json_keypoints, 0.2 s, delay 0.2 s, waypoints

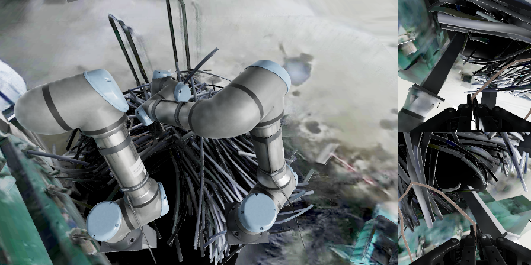R 368 132 281, -56 20 -80, -70 -64 32, 5. L 395 266 268, -66 -30 -69, 64 -71 -30, 5. Camera -129 -45 1164, 52 -3 -86, -5 -100 1
{"right": {"points": [435.5, 108.1, 377.2, 377.0, 140.1, 276.7, 359.8, 124.3, 284.7]}, "left": {"points": [474.3, 301.8, 351.0, 402.7, 257.2, 264.7, 387.1, 274.6, 272.1]}}

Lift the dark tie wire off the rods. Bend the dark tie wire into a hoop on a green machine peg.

{"right": {"points": [432.7, 111.0, 378.5, 374.8, 142.2, 277.6, 359.9, 130.0, 284.5]}, "left": {"points": [471.9, 299.5, 353.5, 401.8, 254.8, 266.4, 388.1, 268.4, 272.8]}}
